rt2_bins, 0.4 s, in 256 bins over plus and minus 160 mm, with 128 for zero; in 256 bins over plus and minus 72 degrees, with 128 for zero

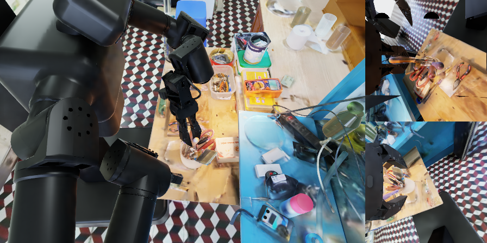R 189 -179 212, 37 20 -91, -81 55 -21, 96. L 276 -74 236, 22 -44 -87, 85 52 -5, 21. Camera 230 -412 929, 1 52 -85, 100 -2 0

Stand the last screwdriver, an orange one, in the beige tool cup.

0 128 128 128 128 128 128 27 133 120 110 133 133 128 255
